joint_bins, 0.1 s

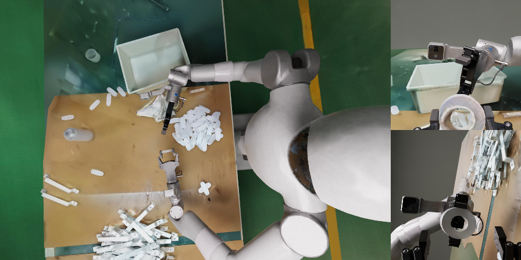R joints 4 22 -1 -86 76 67 35, 426 -87 228, 31 95 1, 22 -6 -97, 71. L joints -59 38 104 -69 -84 -44 -52, 417 13 223, 10 -99 12, -99 -10 1, 49. Camera 287 -31 994, 0 -7 -100, -100 7 0

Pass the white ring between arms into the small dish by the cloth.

128 133 122 129 143 123 122 255 130 125 127 131 126 126 126 143
